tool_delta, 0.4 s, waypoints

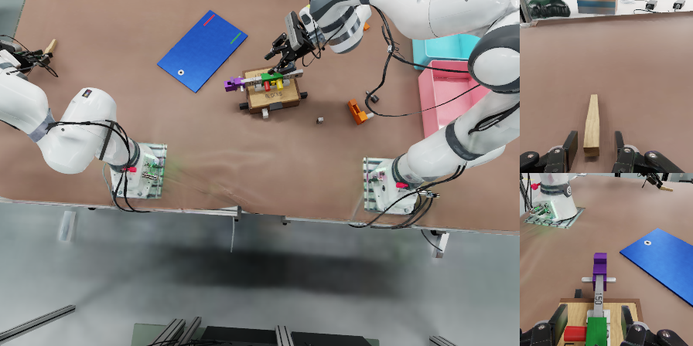R 37 833 590, -77 62 -15, -19 0 98, 57. L -950 1010 764, 22 56 80, 96 0 -27, 40. Camera 1035, 0 98 22, 100 0 0

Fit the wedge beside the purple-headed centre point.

R500500500500500500499 L499492510501501500501
